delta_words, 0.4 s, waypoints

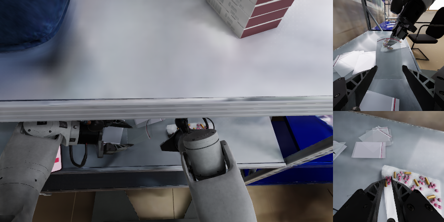R 50 642 249, -19 84 51, 94 0 35, 19. L -106 626 236, 88 45 13, 15 -1 -99, 67. Camera 668, 2 88 47, 100 -3 0

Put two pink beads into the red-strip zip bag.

R left 2 down 9 away 6 cw 1 L right 0 tipaway 0 close 13
